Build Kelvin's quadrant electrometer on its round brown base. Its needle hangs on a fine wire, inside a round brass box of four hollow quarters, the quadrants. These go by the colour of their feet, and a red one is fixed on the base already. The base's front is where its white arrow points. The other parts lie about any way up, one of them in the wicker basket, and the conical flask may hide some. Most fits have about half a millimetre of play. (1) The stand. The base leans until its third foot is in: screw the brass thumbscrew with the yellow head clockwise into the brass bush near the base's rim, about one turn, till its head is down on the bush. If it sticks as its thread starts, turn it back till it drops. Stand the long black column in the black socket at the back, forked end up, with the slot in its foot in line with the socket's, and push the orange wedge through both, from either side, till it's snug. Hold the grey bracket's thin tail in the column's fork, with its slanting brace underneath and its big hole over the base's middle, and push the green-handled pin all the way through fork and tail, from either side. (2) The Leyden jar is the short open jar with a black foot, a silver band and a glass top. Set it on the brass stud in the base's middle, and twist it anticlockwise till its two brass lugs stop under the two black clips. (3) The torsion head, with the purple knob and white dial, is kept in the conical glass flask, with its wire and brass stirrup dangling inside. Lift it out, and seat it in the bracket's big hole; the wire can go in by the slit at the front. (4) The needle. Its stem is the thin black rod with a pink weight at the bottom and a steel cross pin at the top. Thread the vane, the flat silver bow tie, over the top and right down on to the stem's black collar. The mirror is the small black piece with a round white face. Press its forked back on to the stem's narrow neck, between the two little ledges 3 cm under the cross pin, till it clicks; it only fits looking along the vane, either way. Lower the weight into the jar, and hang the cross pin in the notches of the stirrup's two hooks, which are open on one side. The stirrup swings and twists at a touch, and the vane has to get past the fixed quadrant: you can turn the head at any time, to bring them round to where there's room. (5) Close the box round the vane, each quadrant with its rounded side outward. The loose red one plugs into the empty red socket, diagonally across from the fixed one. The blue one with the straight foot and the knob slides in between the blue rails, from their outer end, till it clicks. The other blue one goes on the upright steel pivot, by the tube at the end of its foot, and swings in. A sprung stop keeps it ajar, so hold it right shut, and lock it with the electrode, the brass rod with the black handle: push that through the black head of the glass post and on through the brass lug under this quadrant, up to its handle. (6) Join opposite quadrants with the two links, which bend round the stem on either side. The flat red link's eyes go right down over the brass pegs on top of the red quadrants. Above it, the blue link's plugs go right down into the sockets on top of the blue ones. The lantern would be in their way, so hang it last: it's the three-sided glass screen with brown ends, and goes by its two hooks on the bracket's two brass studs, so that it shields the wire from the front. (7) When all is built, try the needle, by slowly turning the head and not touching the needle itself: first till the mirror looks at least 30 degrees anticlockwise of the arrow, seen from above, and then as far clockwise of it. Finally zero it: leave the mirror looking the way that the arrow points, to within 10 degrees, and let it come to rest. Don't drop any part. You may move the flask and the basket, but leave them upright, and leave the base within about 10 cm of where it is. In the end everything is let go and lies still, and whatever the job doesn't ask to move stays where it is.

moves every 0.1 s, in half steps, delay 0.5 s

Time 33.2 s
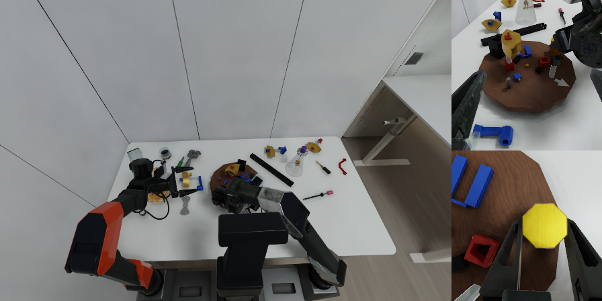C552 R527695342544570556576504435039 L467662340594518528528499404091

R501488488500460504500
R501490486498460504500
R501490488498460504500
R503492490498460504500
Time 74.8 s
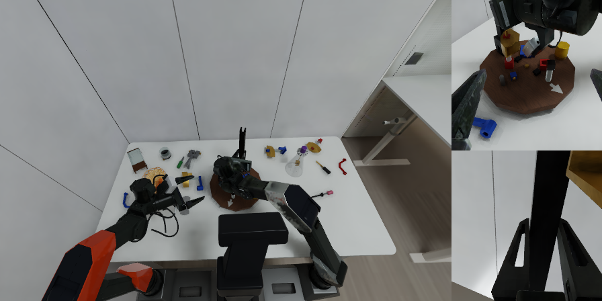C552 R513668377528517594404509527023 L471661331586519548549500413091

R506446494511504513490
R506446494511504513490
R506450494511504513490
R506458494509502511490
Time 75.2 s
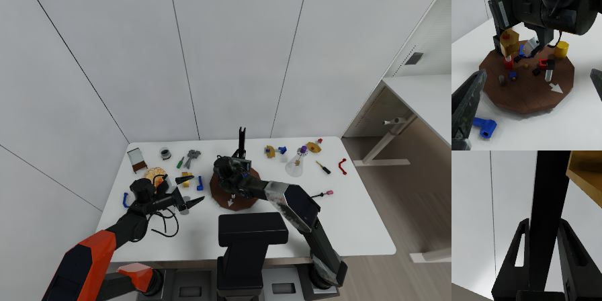C552 R512668378528517594404509527023 L471661331586519548549500413091

R504508500
R494556506487496485490
R490564507487496485490
R492544506492498492490
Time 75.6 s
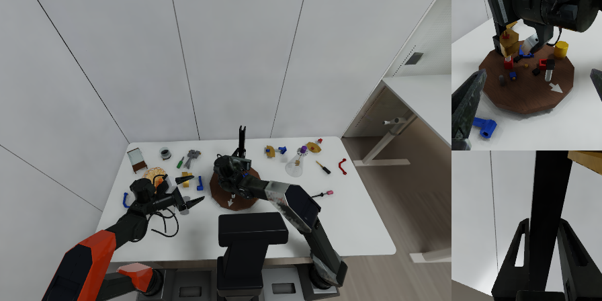C552 R512663377528514595404504528022 L471661331586519548549500413091

R496520502
R498506500
R498506500
R500506500
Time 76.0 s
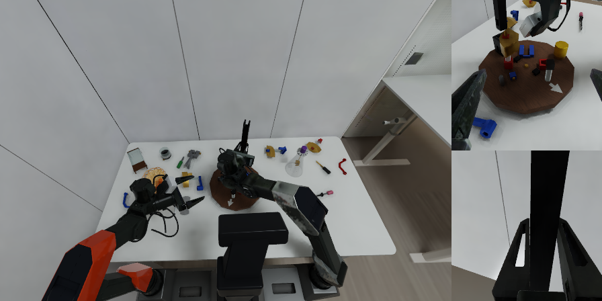C552 R514656376528512595404498529022 L471661331586519548549500413091

R500504500
R500504504498500500490
R500504508496498502490
R500508506
R502508502
R502510500
R502510500
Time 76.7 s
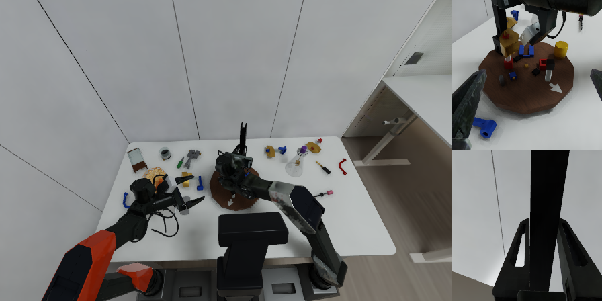C552 R513659377528513595404501528022 L471661331586519548549500413091

R502512500
R502510500500502498490
R502510500
R504510500
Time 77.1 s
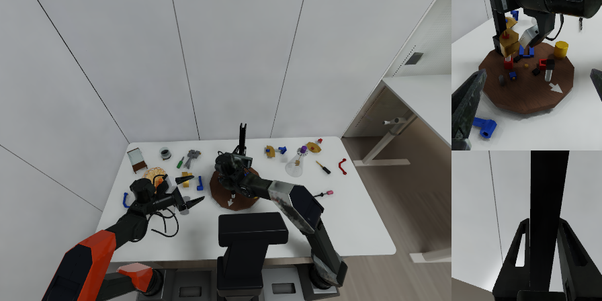C552 R512662378527515595404501527022 L471661331586519548549500413091

R504506500
hold
hold
R502498500
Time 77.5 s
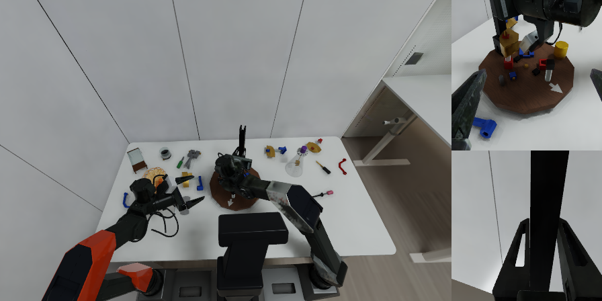C552 R512665378527516595404501527022 L471661331586519548549500413091

R502496500
R504498500
hold
hold
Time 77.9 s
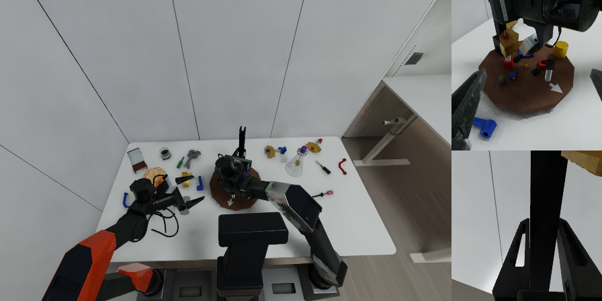C552 R512666378527515595404501527022 L471661331586519548549500413091

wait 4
R502508498
R502518500
R500526500
R498532500
R498528500
R496532502496498496490
R496538502496498496490
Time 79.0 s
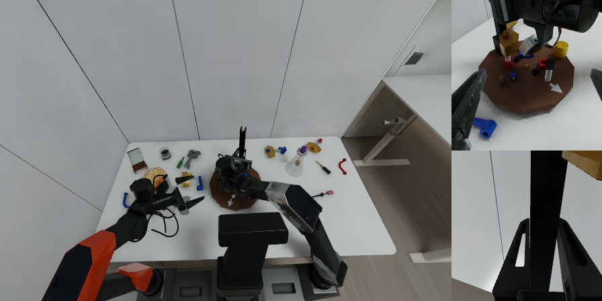C552 R512666378527515595404500528022 L471661331586519548549500413091

R496542502496498496490
R496542502494498496490
R496548504494498496490
R496554504494498496490
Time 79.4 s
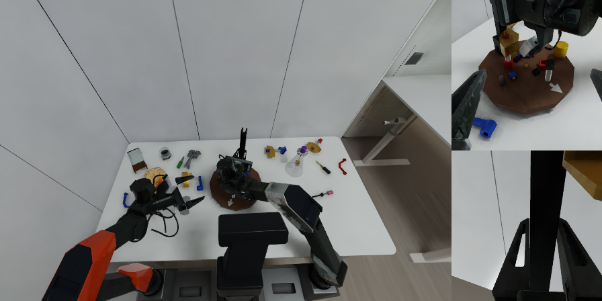C552 R513667377527514595404498528022 L471661331586519548549500413091

R496554504494498494490
R496552504492498494490
R496554504492498494490
R498554504492500494490
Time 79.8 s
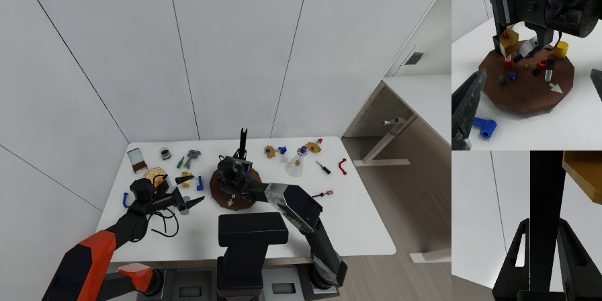C552 R513667377527513595404498527022 L471661331586519548549500413091

R498552504490500493490
R496552504490500493490
R496552504492500494490
R498552504492498494490
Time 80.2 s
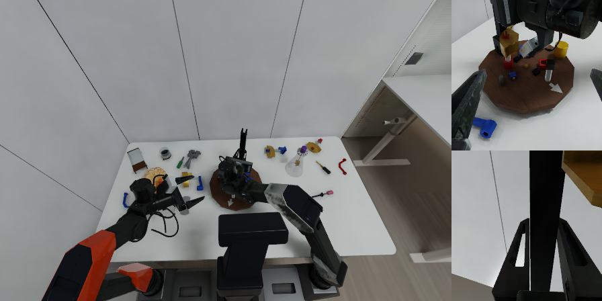C552 R513667377526512596404497527022 L471661331586519548549500413091

R498552504492498494490
R498552504492500494490
R496552504492500492490
R498552504490500491490
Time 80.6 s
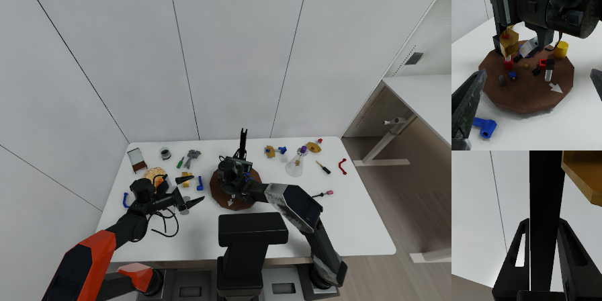C552 R513667377527512596404497527022 L471661331586519548549500413091

R498552504490500491490
R500500500500500500490
hold
R500504500
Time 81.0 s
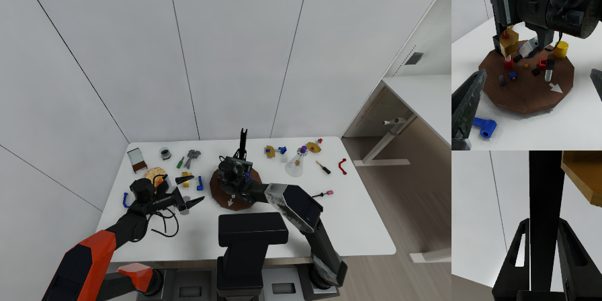C552 R513667377526512596404496527022 L471661331586519548549500413091

R500508500
R496502502496500494490
R494498506493500490490
R496506504494500492490
R496512502
R498520502
R498524502
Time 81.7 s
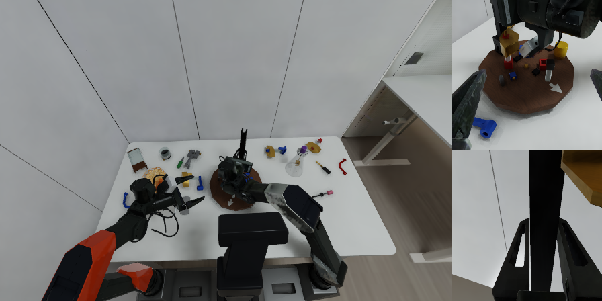C552 R513667377526512596404497527022 L471661331586519548549500413091

R498524502
R496522500
R496518500
R498518500
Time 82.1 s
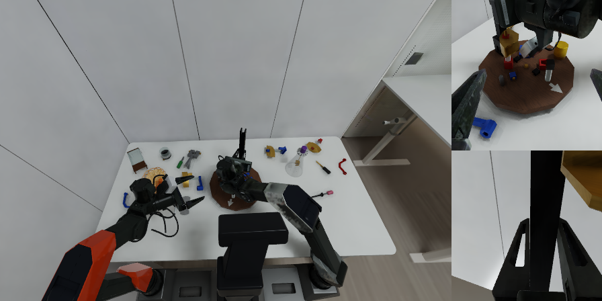C552 R512668377527513595404500527022 L471661331586519548549500413091

R496520500
R496520500
R496518500
R496518500
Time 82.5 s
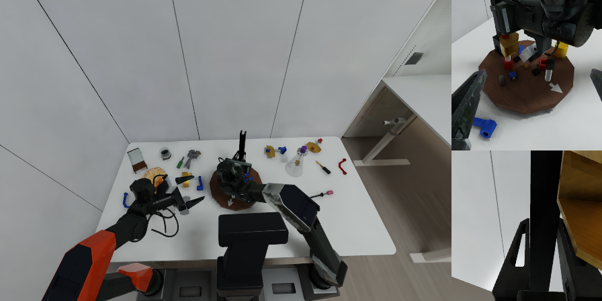C552 R512671377527513595404500528022 L471661331586519548549500413091

R496518500
R496518500
R496518502
R496518500
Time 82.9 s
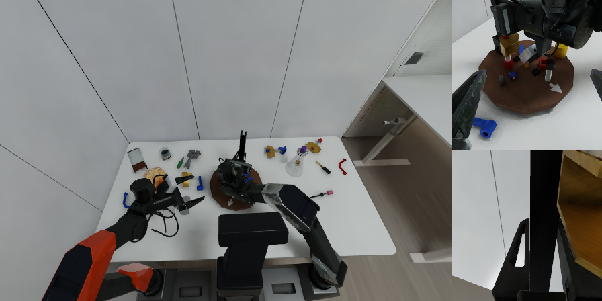C552 R513671377527512595404499528022 L471661331586519548549500413091

R496516500
R496516500
R496516502
R496516500
R496516500
R496516500
R496516500
R496516500
R496508498492498500490
R496500496488500501490
R498500496492500500514
R496500498496498500512
R496500498498498500510
R494488500
R494484500504498506500
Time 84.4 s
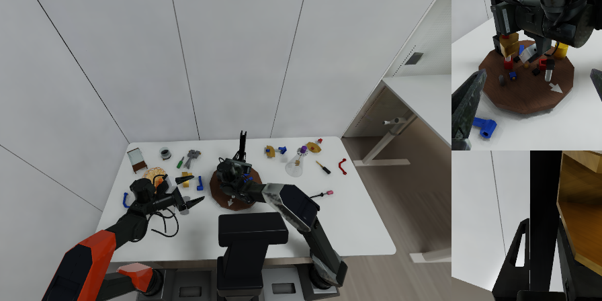C552 R513671377528515595404499528022 L471661331586519548549500413091

R494482500504498506500
R494476492
R493470484
R488452467
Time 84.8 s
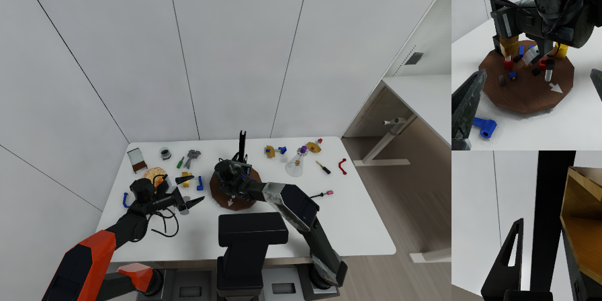C552 R513674377528518594404503528032 L471661331586519548549500413091

R483436453
R484448465
R489470483
R496488494
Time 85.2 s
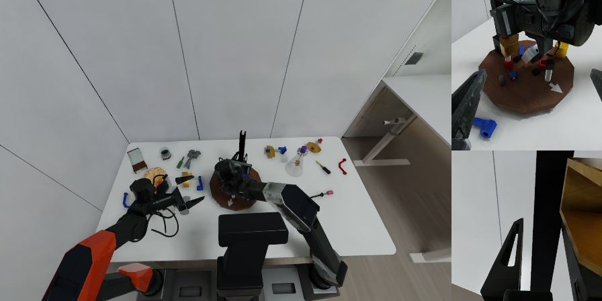C552 R513672377528518594404502528033 L471661331586519548549500413091

R498496496
R500496498
hold
hold
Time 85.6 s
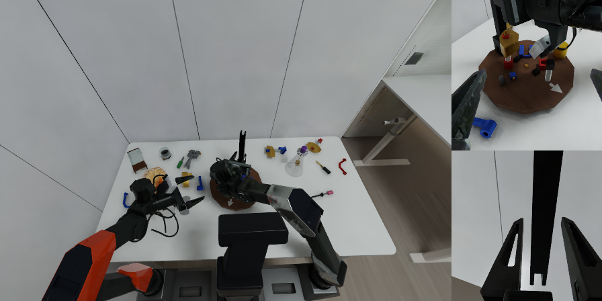C552 R511665371527518594404501528033 L471661331586519548549500413091

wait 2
L474514507494486506488
L447526515487474513488
L433530516483470519482
L433526516485470519488
L435522516485470519480
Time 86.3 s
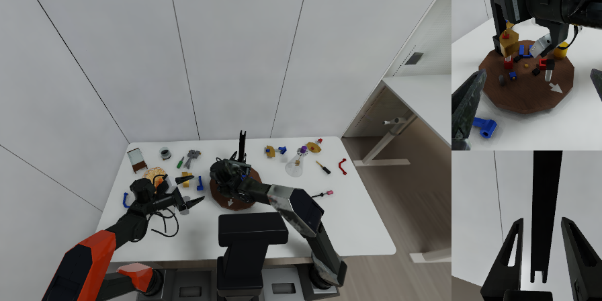C552 R511664371527518595404501528033 L471661331586519548549500413091

L435524514485472519486
L435526516483474519480
L435528516481474521486
L435528516481474521482
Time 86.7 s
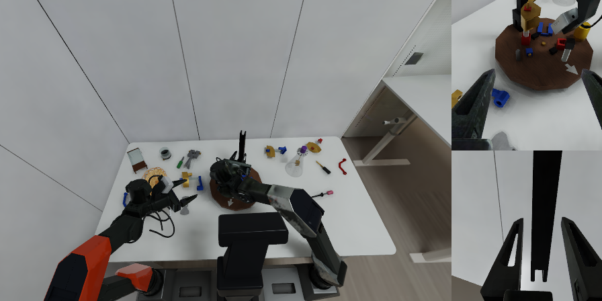C552 R511664371527518595404501528033 L463667333577530557560497420075

L437530517479476521488
L435532516479478521488
L435532516479478521493
L433532516477478523500
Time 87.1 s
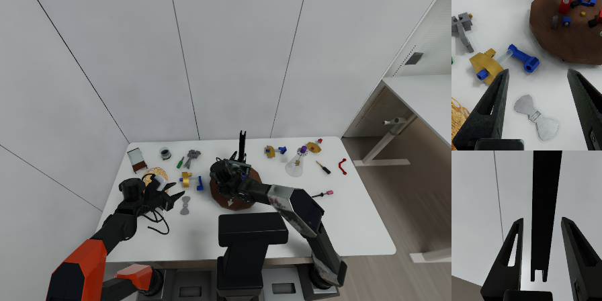C552 R511664371527518595404501528033 L449673337557549566576499435047

L435532516475480523500
L435530516475480521500
L439530515475482519500
L461520510483490511500
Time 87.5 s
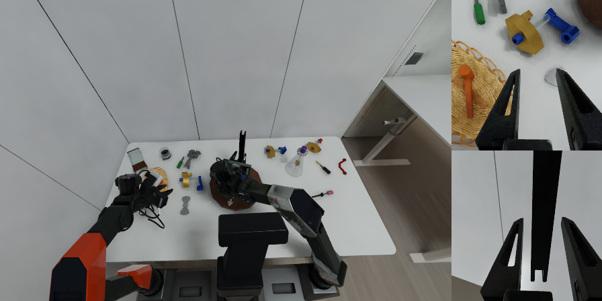C552 R511664371527518595404501528033 L436679339537565567586504449029

L469520510485492509500
L467522510485492511500
L469524512487492509500
L479518509490496505500
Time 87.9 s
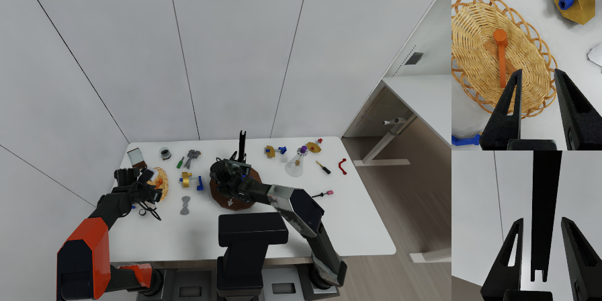C552 R511664371527518595404501528033 L423685342516580558591511460027

L492518508494498502500
L497518510
L499518510
L502518508
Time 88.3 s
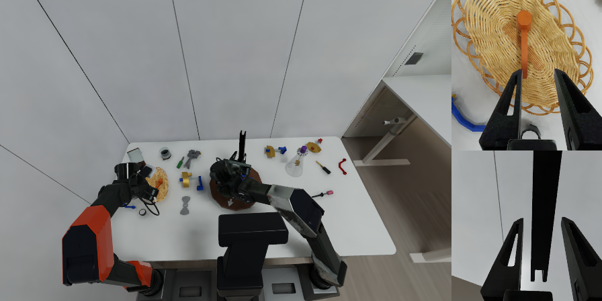C552 R511664371527518595404501528033 L416689344507586551593514465027

L502518506
L502518506
L502518506
L500512504
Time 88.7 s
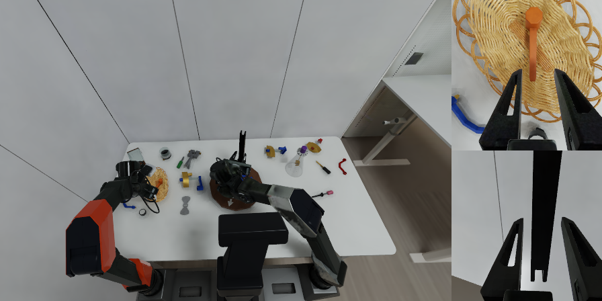C552 R511664371527518595404501528033 L414692346505587549593515466027

L500508502
L500504502
hold
hold
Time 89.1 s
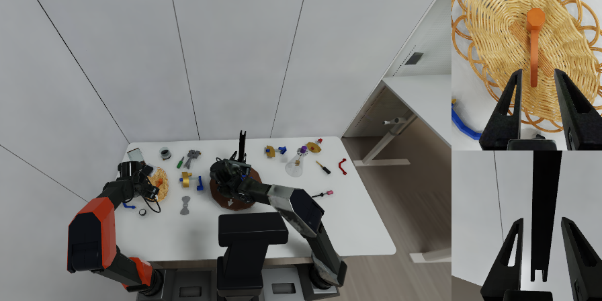C552 R511664371527518595404501528033 L414694347504587549593515466027

hold
hold
hold
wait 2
L498514506504502502500
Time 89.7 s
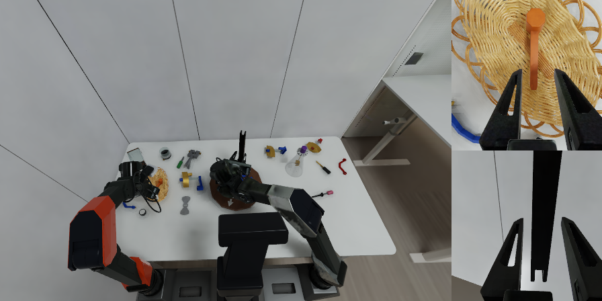C552 R511664371527518595404501528033 L414695347504587548593514466027

L497524512506504502500
L496530508
L496524506500502502500
L500518506
L504516506
L502514504
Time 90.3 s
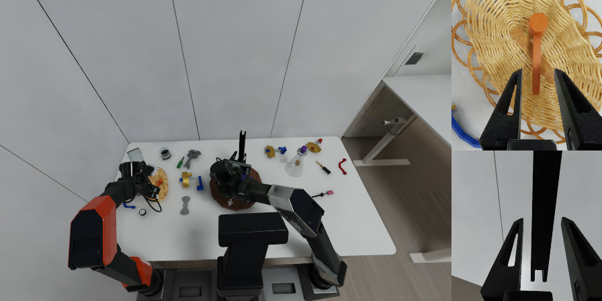C552 R511664371527518595404501528033 L414696349504586551593516466027

L502514504
L502514504
L502514504
L500510500
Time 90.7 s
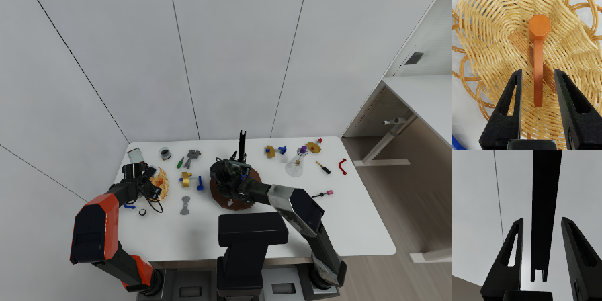C552 R511664371527518595404501528033 L414700350504586551592517465027

L500504498
L500500498500500500473
L500500500500500500473
L500500500500500500487
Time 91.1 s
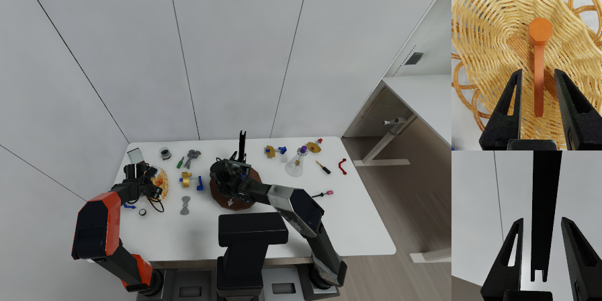C552 R511664371527518595404501528033 L414703352504586551592517465027

L500500500500500500493
L500500500500500500493
L500500500500500500493
hold
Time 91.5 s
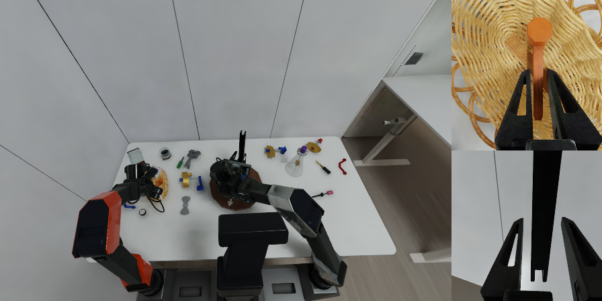C552 R511664371527518595404501528033 L414704352504586551592517465010

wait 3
L500484500
L500468500
L500456502
L500452502
L500468502
L500484502
L500496500
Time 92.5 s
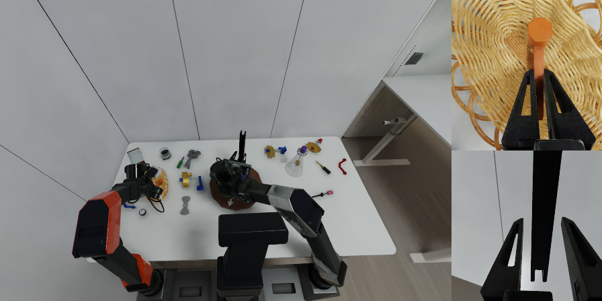C552 R511664371527518595404501528033 L414703351504587550592517464007

hold
hold
hold
hold
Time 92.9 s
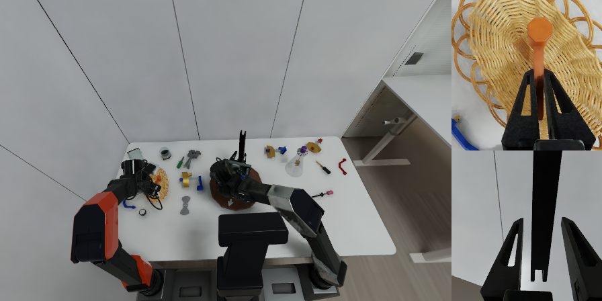C552 R511664371527518595404501528033 L414697352504586551592517465007

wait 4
R496498496503500516500
R494496492504498532500
R495496490502496536500
R497496488500496536500
R499494490500496538500
R497494490500496538500
R499494490500498536500
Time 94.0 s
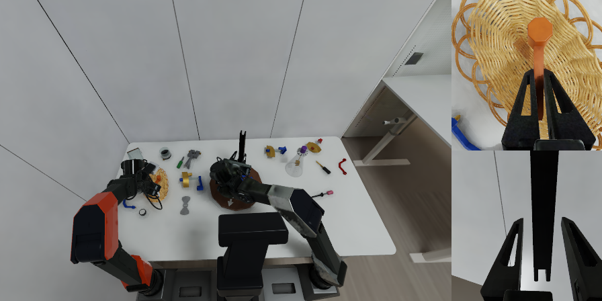C552 R510664370526518595404493528033 L414696352504586551592517465007

R499496490498498536500
R499496490496498538500
R500496492496500538500
R500494492496500538500
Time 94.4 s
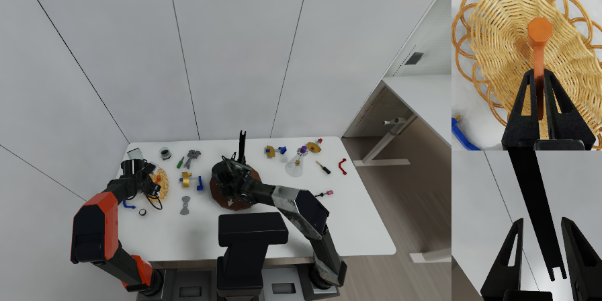C552 R509664369518523595409467526033 L414696352504586551592517465007

R500496492496500536500
R500496492496500536500
R500496492494502538500
R502496492492502538500
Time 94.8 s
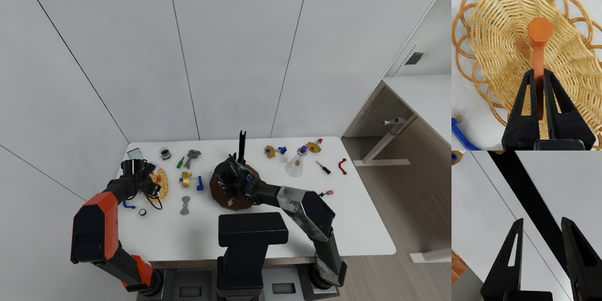C552 R508664367510529595421444525033 L414696352504586551592517465007

R502496492492502536500
R504496494492504536500
R502496494492504536500
R502496494490504535500
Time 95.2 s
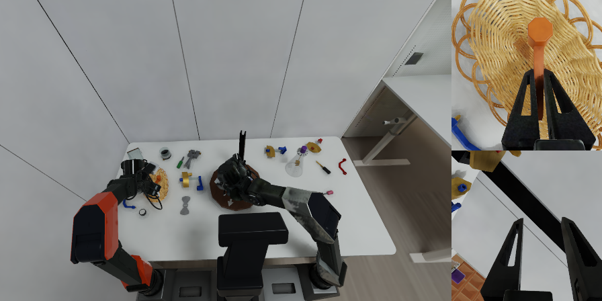C552 R506664365502533594438426527033 L414696352504586551592517465007

R502496494490504535500
R504496496490506532500 L499472484
R504498496490506528500 L500448468
R504498498493504524500 L498436470
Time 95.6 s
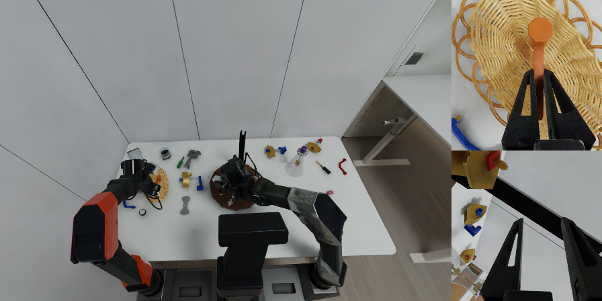C552 R505664363494538592460414533033 L414696352504586551592517465007

R502496496491504526500 L523448477506512504494
R502498496488506531500 L549460481504522506494
R504496498493504522500 L543474486502518504494
R504496498493504520500 L546480493502520506494
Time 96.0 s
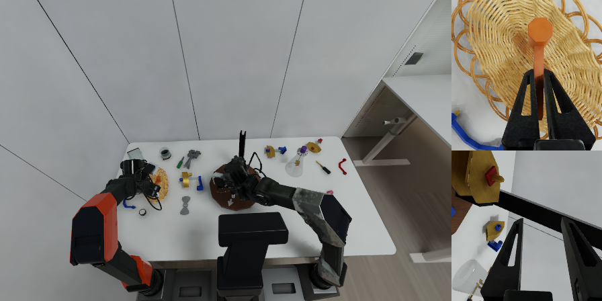C552 R504663361487542590482410539033 L414694349504587549592516464007

R502498496488506527500 L560484493502526508494
R502498498491504522500 L556486495502524506494
R504498498491504520500 L554484493504522506494
R502498496487506525500 L565484492504526508494
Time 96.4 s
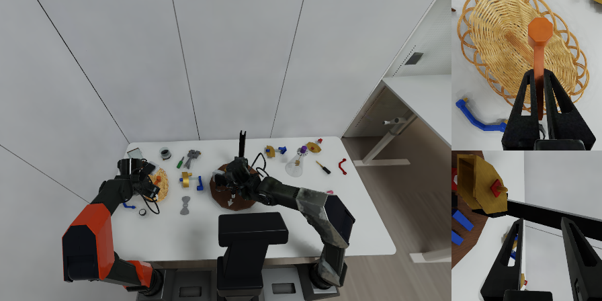C552 R503663360482545587498411545033 L418685345505586551589519459007

R504498498489506521500 L556486493504522506494
R504496498491506522500 L556486495504522506494
R502496496487508525500 L565486492504526508494
R502498498489506519500 L558488495502524506494
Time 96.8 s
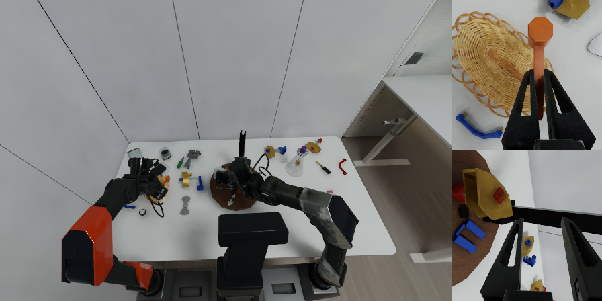C552 R503663359476547585514415551033 L429681343509586551580524445007

R502498498489506519500 L558490495502524506494
R500496498486506527500 L566488494504526508494
R502496498489506521500 L556490493504522506493
R506496498489506519500 L556490493504524506493
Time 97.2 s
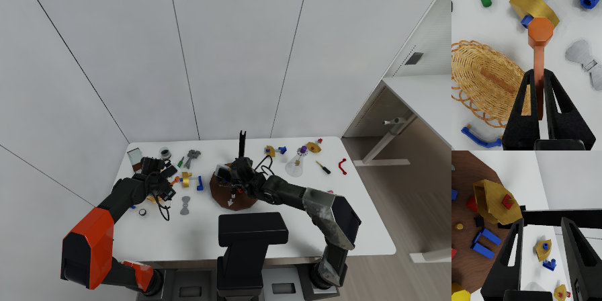C552 R503663358472550582530423557033 L440678342512585552570530435007

R502498496485508523500 L564488494504526508493
R504500498487506519500 L558490495504522506493
R502498498487506517500 L558492495504522506493
R502496498487508521500 L556492493504522506493
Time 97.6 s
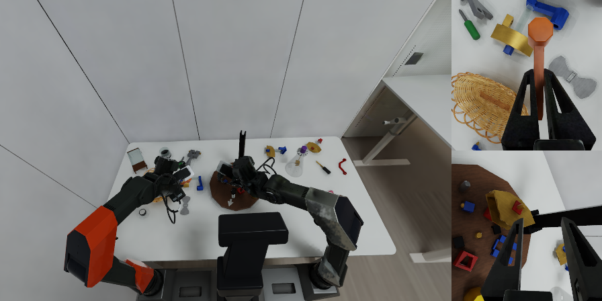C552 R502663357466552579543434562033 L452675340517584552557535425008

R502498498489506519500 L556490493504522504493
R504496502493504512500 L534496496502514504493
R504498502494504508500 L528498500502510504493
R502498500491504510500 L526500499502510504493
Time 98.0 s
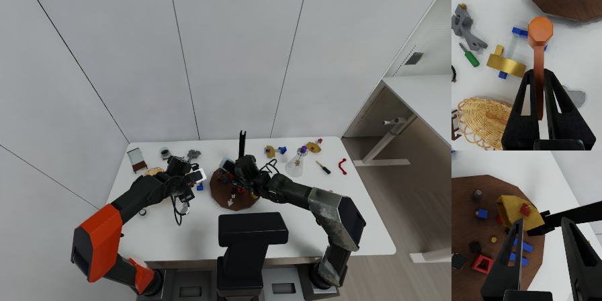C552 R502662355462554575554446565033 L463672339521583552543539419008

R502498500493504510500 L528498498502512502493
R502498502493504510500 L522500497502510502493
R502498502496504508500 L520500499500506502493
R504498502496504506500 L518502501500506502493
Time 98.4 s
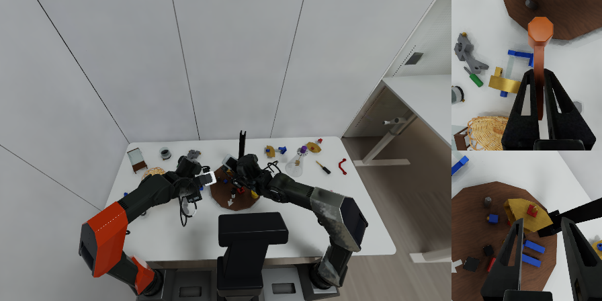C552 R501662355459555573561457567033 L471670338525582551533543416008

R504498502496502506500 L516502501500506502493
R502498500496502508500 L516500499502506502493
R504498502496504506500 L516500499502506502493
L510502501
